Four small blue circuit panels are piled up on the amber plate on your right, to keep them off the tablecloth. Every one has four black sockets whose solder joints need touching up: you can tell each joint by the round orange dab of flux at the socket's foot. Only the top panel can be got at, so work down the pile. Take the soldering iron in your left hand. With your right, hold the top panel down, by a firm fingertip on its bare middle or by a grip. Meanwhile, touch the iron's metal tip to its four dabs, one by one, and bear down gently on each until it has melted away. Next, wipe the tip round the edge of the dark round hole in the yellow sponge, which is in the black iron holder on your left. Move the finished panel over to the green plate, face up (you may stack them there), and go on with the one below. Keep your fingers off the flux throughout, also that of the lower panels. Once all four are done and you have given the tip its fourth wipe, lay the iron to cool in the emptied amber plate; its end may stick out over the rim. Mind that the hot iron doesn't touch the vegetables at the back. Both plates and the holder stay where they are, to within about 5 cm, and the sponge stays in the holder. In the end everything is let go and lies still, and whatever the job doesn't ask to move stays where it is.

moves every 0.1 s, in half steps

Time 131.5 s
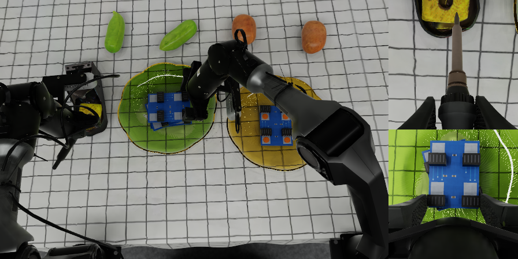C571 R486705337457590496496502600076 L428681313500599513600500506026

R502500493
R502500493
R502500493
R503500495
R503500495
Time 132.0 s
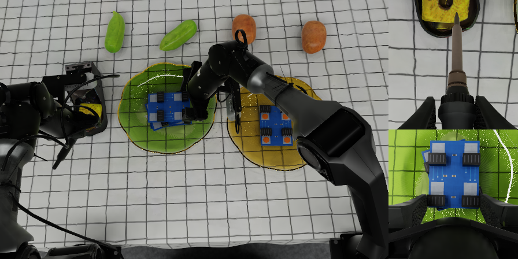C571 R486705337457590497496502600076 L428681313500599513600500506026

R502500496
R502498496
R503498498
R502498499500500500517
R502498499500500500517
R500498497500500500513
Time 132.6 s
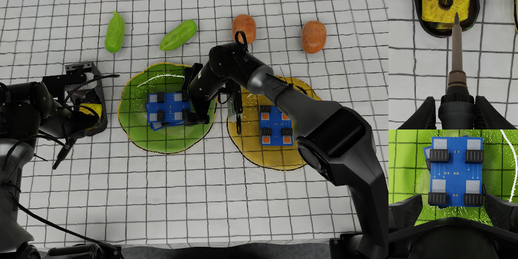C571 R487706336458591496496503600091 L428681313500599513600500506026

R495492504
R494490505
R495490504
R495490504
R495490504
R495492504
R497494502
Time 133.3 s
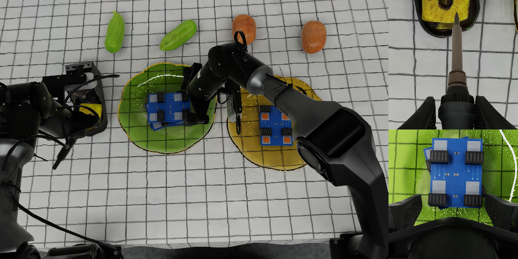C571 R486706337458591496495502600092 L428681313500599513600500506026

R498496501
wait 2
R503474500500498500500
R506452501
R524452501505484496500
R545466502509470493500
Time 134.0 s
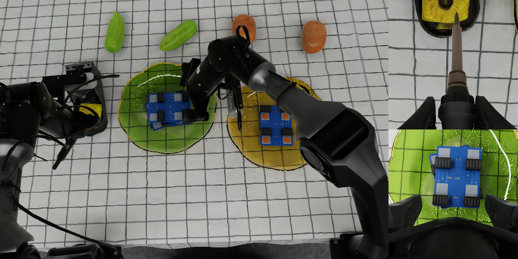C571 R487699336458590495491501600092 L428681313500599513600500506026

R562486504514460489500 L516502507503508498490
R571498505516454488500 L534504517507514497490
R569504503516456488500 L558506525512524493490
R568508499516458488500 L577506536518530491490
R553508499512468490500 L569504535517526492490
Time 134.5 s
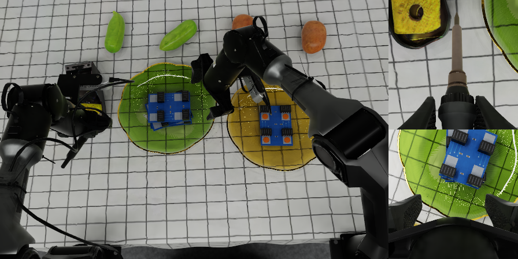C571 R498697337465593493463493593092 L436682315504599517600497493026

R551508500511470491500 L573502534518526491490
R552508502512468490500 L581502530517528489490
R551508500511470491500 L577502528517528489490
R554508500512468490500 L581500525517528489490
R554508500512468490500 L587500522518528488490
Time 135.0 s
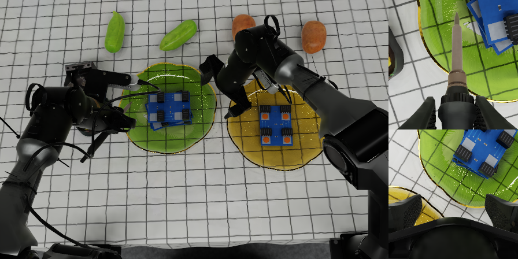C571 R506697337469595494445487582092 L450683319513596524596494473026

R551506500510470490500 L583498521518526488490
R551506503510470490500 L587498515517526486490
R552506502511468488500 L590496513518528488490
R551508500510470490500 L588496511518526488490
R553508499510468490505 L590494507517526486490
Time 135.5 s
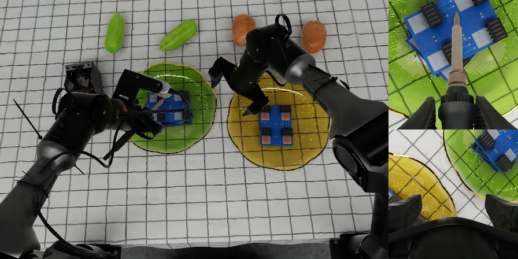C571 R514697337475597496428485568093 L467683321525592530588491454026

R551508500508468488505 L594492502519526485490
R551506500508468488500 L591492499517526486490
R551506500508468488500 L593490495519524485490
R553506499508468488500 L593488492519524485490
R553508499508468488500 L591488489519524485490
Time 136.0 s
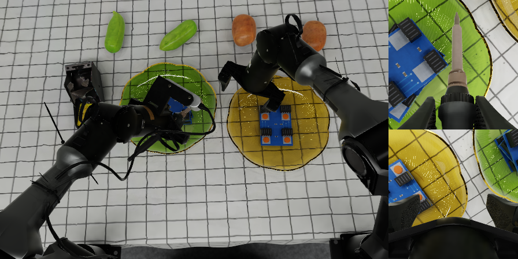C571 R522697337482598497415486550097 L484683319538586534577491437026

R551508500507468487500 L592486483519524485490
R552508502507468487500 L591486479519524485490
R552506502507468489500 L592486475517524483490
R540506499504478492500 L566488486513516487490
R538506500504478492500 L565486482513514487490
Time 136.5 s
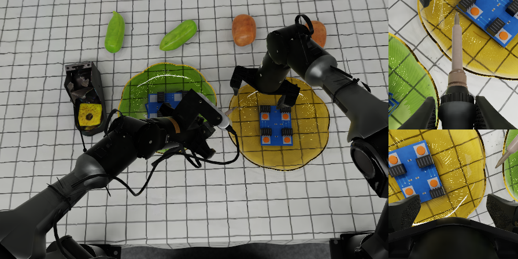C571 R530698337487599498406489533097 L500681313550580534564492424026

R540506502504476489500 L568484473514516486490
R547506501504472489500 L581482466517520483490
R540506502502478490500 L562486476514514486490
R538512500501478492500 L558484474513512487490
R536516497500480490500 L556484471513512487490
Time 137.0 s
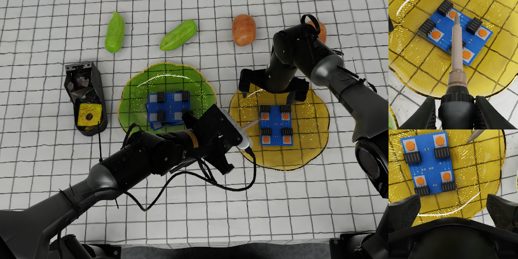C571 R535698337492600499402492518097 L512680306559573533554495416026

R536518497500480490500 L556484468513512487490
R533518499500482490500 L550484473511512488490
R528514500499484493500 L541486480510508490490
R523520500498488494500 L532488485508506491490
R518526501496492495500 L527488489508504491490
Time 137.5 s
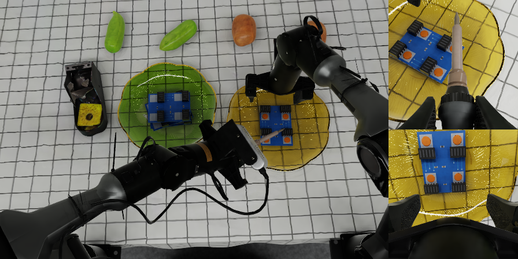C571 R539700337496600498400496508097 L520678300566568532546497411026

R516530500495496494500 L522490490507502492490
R514532499495496494500 L521490491507502492490
R514532499493496495500 L519490492505500493490
R514532499493496495500 L519490492505500493490
R514532499493496495500 L519490492505500493490
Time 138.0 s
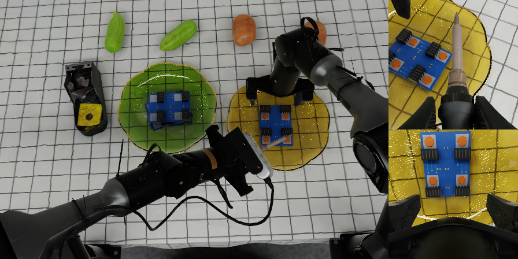C571 R540703336498600495400498506097 L523678297568566531543499410026

R511526501 L516490497505500493490
R510520502 L510492502
R510514502 L507492505
R510512502 L507492505
R510512502 L505492506
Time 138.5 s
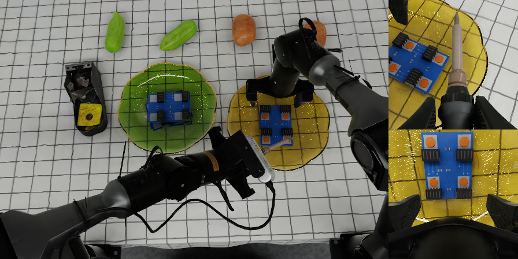C571 R540705336498600493400499505097 L524678297569565531542499409026

R508510501 L505492506
R506508501 L507494505
R503506500 L504496502
hold
hold
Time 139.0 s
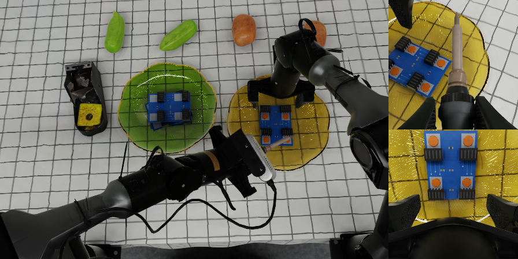C571 R541706336499600493400500505097 L524677297570564533543499410026

hold
hold
R503508498497500500500 L498502507497496505490
R505514496492498499500 L496508514492492512490
R505524496492498499500 L492516522485486520490
R503528498492498499500 L487522528483482527490
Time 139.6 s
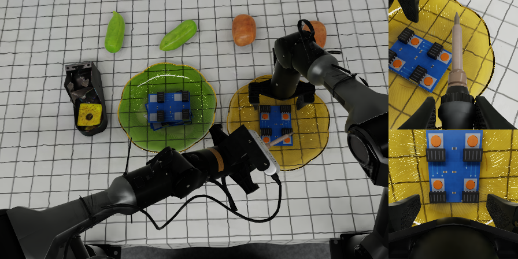C571 R543709336501599490400501504097 L524679299564570532547498412026

R499526498 L483526534478476530490
R496524501 L482526538479474532490
R496514501498502501495 L478526540478472533490
R496508501498502501495 L477526542478472533490
R496502498498502501485 L477526542478472533490
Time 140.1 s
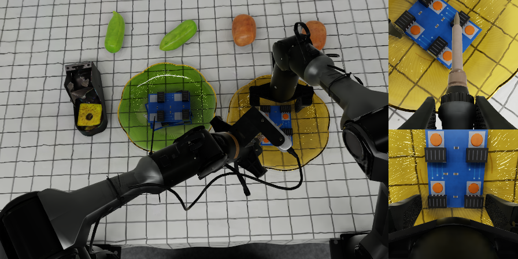C571 R543713336501599488400502503090 L523684305543586529561496421026

R494500499500502503487 L477528542481474533490
R494500499500502503473 L485530542486478527490
R496498498498502501479 L494530541489484522490
R497498500498500501483 L500526538493488513490
R497498500498500501483 L499518531496490511490
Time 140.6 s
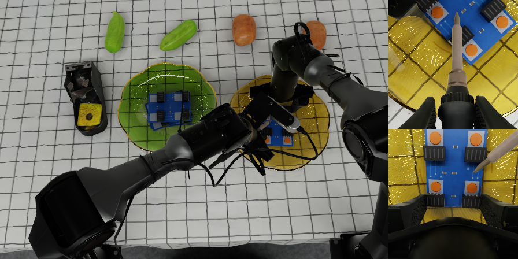C571 R543713336501599488400502503078 L523691311527593524570498428026

R496500501501500502483 L500514526498492507490
R496500501 L500510523499494506490
L499508521
L499506521
L499504521
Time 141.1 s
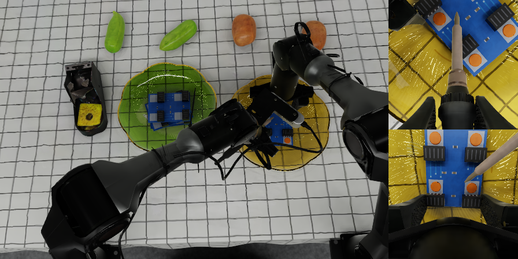C571 R543713336501599488400501503078 L525694314525594524571499430026

L499506521
L497504518
L494500515
L492496512
L492494512
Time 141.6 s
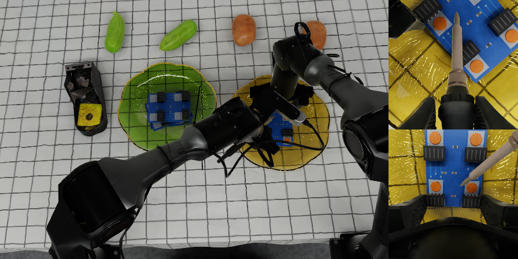C571 R543713336501599488400501503078 L526695315525594524571499430026

L490494510
L490494510
L492496509
L494496505
L497498502
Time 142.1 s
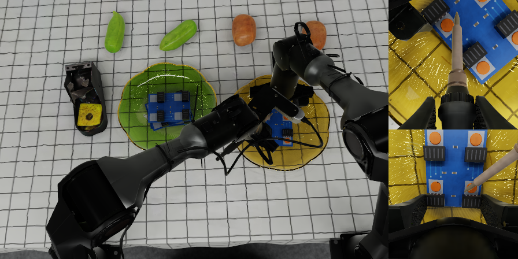C571 R543713336501599488400501503078 L525695316524594525572500430026

hold
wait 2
L496504501
L491508502
L488514504
L487518503
